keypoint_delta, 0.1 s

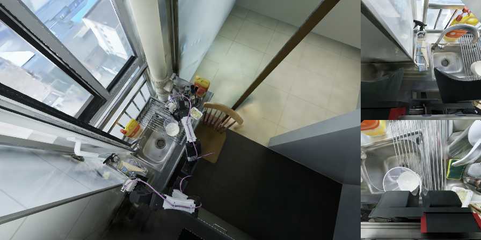R -48 1178 393, -53 82 22, 56 15 81, 5. L -297 1040 -95, -74 53 41, 48 -1 88, 87. Camera 1349, 0 95 31, 100 0 0

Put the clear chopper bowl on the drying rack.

R448508529508505504502502497 L500500500
